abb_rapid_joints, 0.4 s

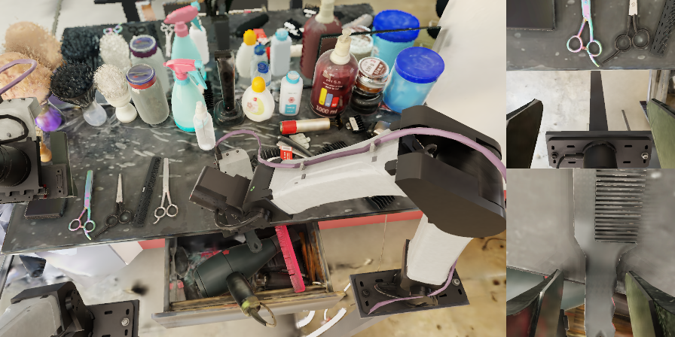R joints 67 102 56 -24 25 48, 180 -7 18, 51 13 -85, 24 -97 0, 51. L joints 4 55 59 -65 2 4, 193 321 182, 47 0 -88, 0 -100 0, 86. Camera -127 2 709, 53 -6 -85, -11 -99 0
T_ROB_R: MoveAbsJ [66.8,102.0,56.4,-24.3,24.8,48.3], vmax, fine, tool0;
T_ROB_R: g_MoveTo 51.2;
T_ROB_L: MoveAbsJ [4.2,55.4,58.6,-65.4,2.0,3.7], vmax, fine, tool0;
T_ROB_L: g_MoveTo 85.6;

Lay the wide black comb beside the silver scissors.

T_ROB_R: MoveAbsJ [66.6,102.1,55.4,-24.4,24.5,48.2], vmax, fine, tool0;
T_ROB_R: g_MoveTo 46.8;
T_ROB_L: MoveAbsJ [4.3,55.4,58.6,-65.4,2.0,3.7], vmax, fine, tool0;
